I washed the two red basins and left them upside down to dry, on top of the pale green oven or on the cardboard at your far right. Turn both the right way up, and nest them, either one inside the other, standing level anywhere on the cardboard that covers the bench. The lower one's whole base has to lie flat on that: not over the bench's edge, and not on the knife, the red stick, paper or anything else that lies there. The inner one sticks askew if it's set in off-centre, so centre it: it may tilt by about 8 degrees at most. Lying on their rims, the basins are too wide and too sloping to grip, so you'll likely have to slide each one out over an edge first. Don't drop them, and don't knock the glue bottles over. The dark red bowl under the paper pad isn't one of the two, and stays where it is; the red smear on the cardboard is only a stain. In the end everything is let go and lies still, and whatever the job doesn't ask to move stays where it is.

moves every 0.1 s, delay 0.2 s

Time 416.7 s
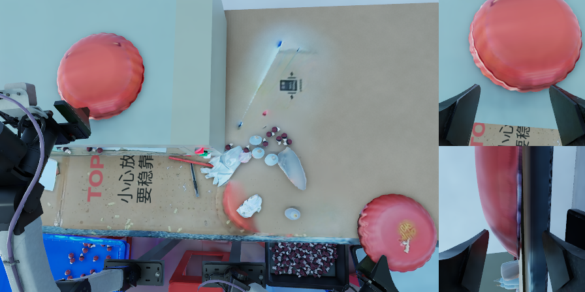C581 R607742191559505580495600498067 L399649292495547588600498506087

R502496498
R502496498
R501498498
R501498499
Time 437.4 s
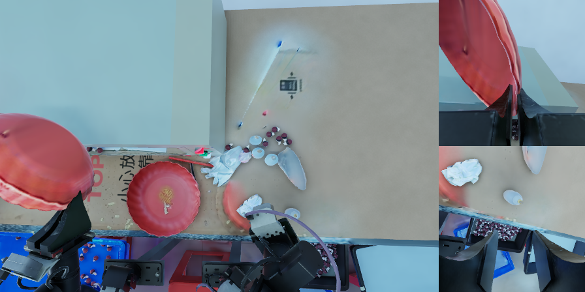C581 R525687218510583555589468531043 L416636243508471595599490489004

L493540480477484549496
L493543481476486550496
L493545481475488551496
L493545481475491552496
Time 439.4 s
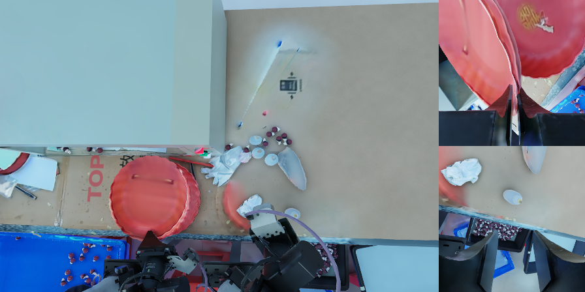C581 R525687218511583555589468531043 L435710213501573568512568427004

L492506501502502508496
L488505501502502509496
L486505500501502511496
L485505500501502511496
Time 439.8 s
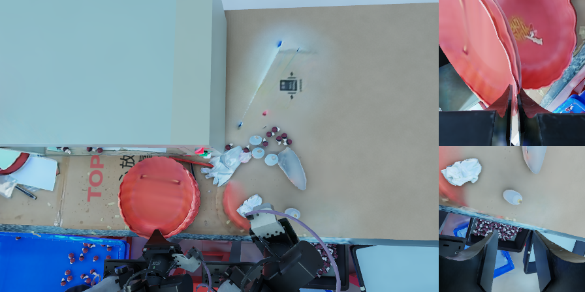C581 R525687218511583555589468531043 L437712213505573568514567427004

L485504500501502511496
L487502500501501509496
L490500501502500507496
L492498501502500505496
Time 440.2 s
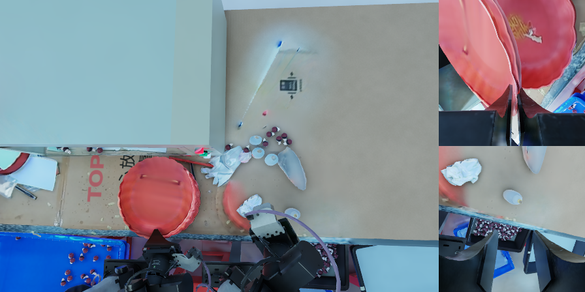C581 R525687218511583555589468531043 L436714213502574568509567427004

L493498501502499504496
L495498501
L498499501
hold
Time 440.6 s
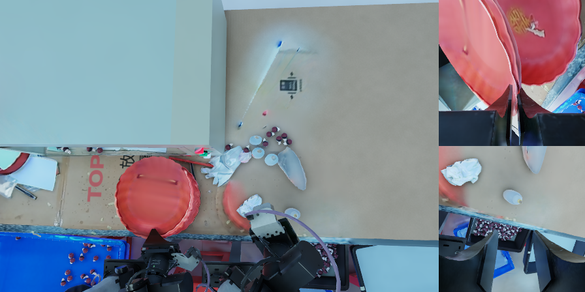C581 R525687218511583555589468531043 L434714213499573569507569428004

hold
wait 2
L503508498
L506515497
L508526496
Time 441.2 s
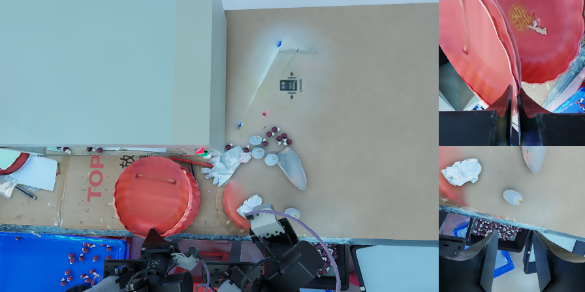C581 R525687218511583555589468531043 L433714213498572569506569428004

L512532496500500496496
L514532498501500493496
L516530499501499491496
L516527500501499490496
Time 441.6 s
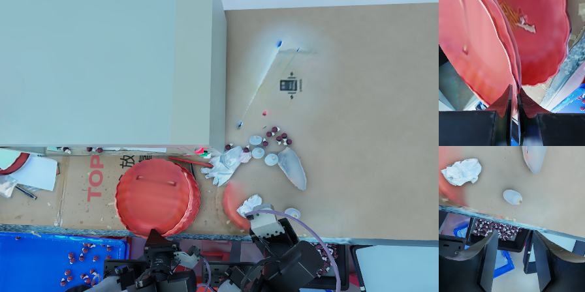C581 R525687218511583555589468531043 L432723212493573568500568427004

L516524501501499491496
L515518501501500491496
L515513501501500491496
L514508501501500492496
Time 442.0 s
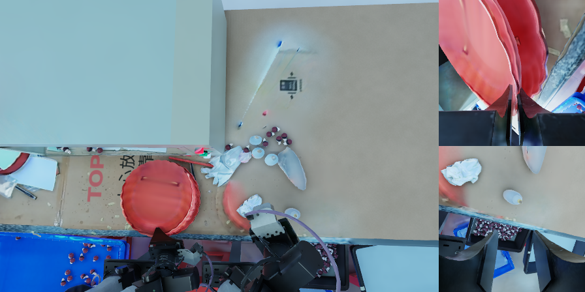C581 R525687218511583555589468531043 L433731212493573568502568427004

L512505500501500493496
L510502501501500494515
L509500501501500494515
L509499502500500495512
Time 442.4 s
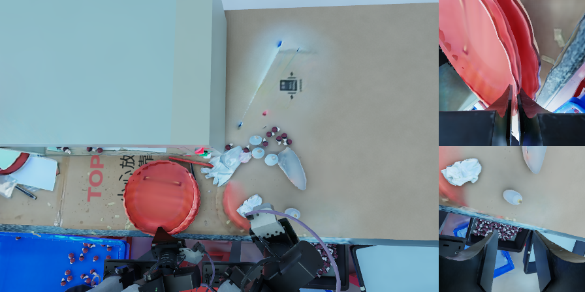C581 R525687218511583555589468531043 L434732212495573568503569427006

L509501500498500495500
L509501498498500494500
L510500497498501494500
L510495492498501494500
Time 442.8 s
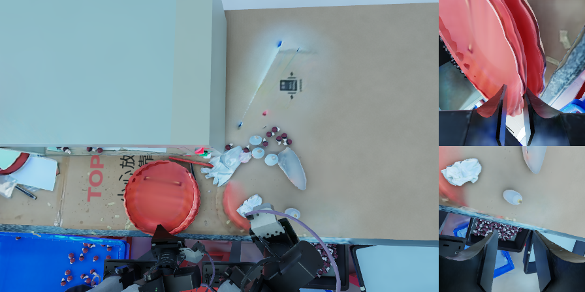C581 R525687218511583555589468531043 L434732213495571570503570429018

L510490488498500494500
L509485484498500494520
L507482482497499495520
L503482484497498495536
L500483485496498496524
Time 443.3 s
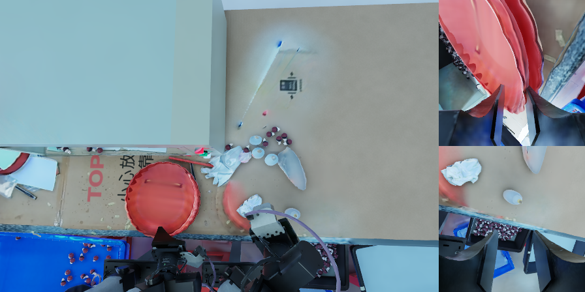C581 R525687218511583555589468531043 L436728210498570572503572430037

L499475492495495495533
L500468497495494493519
L495457503494491490512
L488451507493488488500
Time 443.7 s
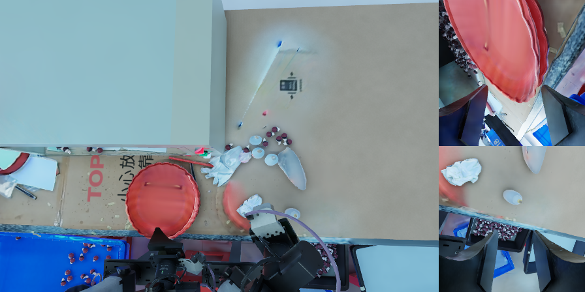C581 R525687218511583555589468531043 L437721208499570572506571430079

L472453512491486487500
L462458513490487486500
L451466514488487486500
L451469514488490485500
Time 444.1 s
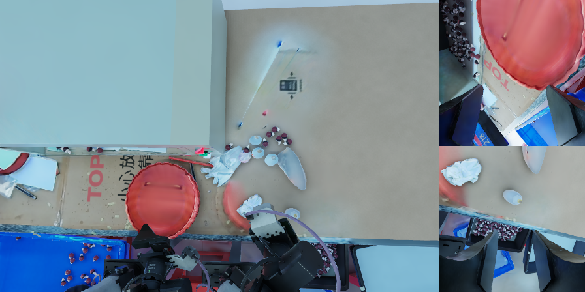C581 R525687218511583555589468531043 L430704215497570571532568434079

L456470516488492483500
L463469518490496481500
L479473517492503481500
L494477518495509482500
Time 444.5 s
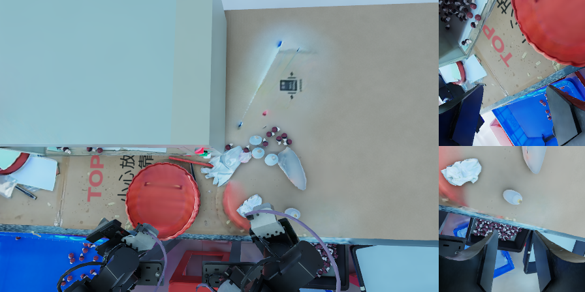C581 R525687218511583555589468531043 L405693220486576564560558445079

L513487516498515486500
L522492512500516488500
L523494508503514490500
L520492507504510491500
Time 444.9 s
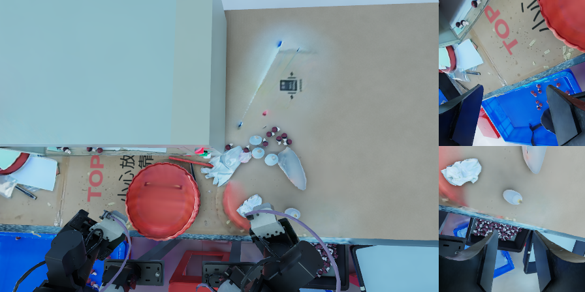C581 R525687218511583555589468531043 L399690222490581558566549443079

L518491507505508491500
L517491507505507492500
L515491507505506492500
L512493506504505494500
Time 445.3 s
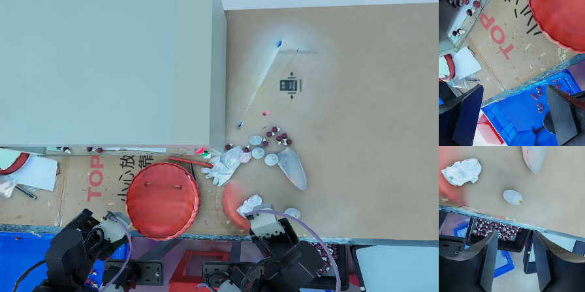C581 R525687218511583555589468531043 L401689223495581558564547440079

L509495506503504495500
L506497505502502497500
L503497505502501498500
L501497504
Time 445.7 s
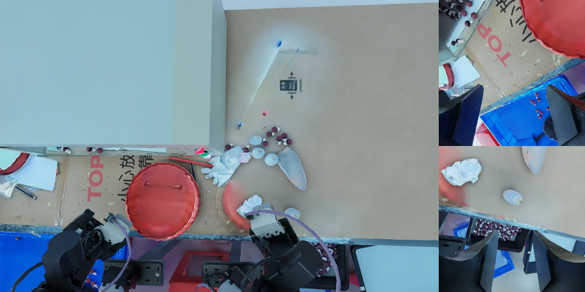C581 R525687218511583555589468531043 L404689223502581559564545437079

L500498503
L499499502
L498500501
hold
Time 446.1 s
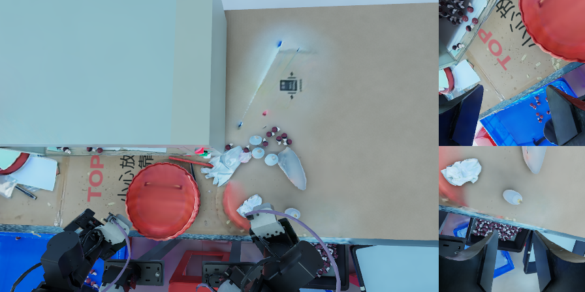C581 R525687218511583555589468531043 L404688224503580560564545437079

hold
hold
hold
hold
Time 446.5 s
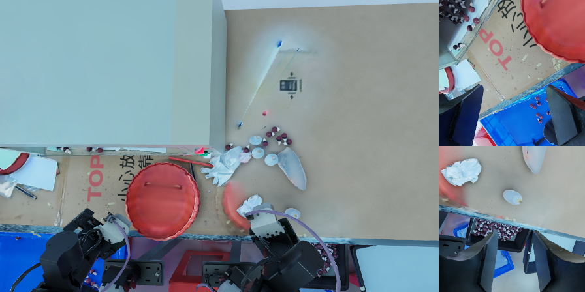C581 R525687218511583555589468531043 L404688224502579561564545438079

hold
hold
hold
hold
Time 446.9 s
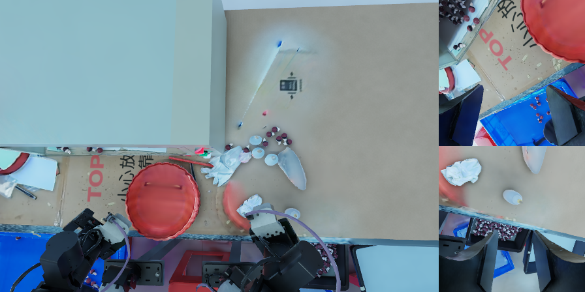C581 R525687218511583555589468531043 L404688224502579561564545438079

hold
hold
hold
hold
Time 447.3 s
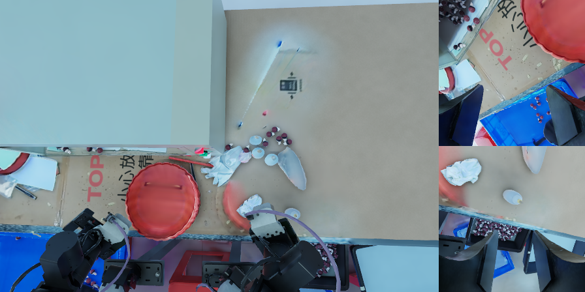C581 R525687218511583555589468531043 L404688224502579561564545438079

hold
hold
hold
hold
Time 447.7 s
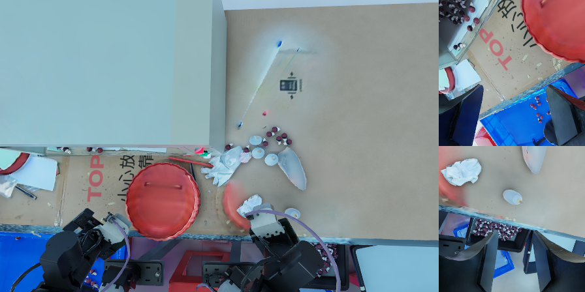C581 R525687218511583555589468531043 L404688224502579561564545438079

done
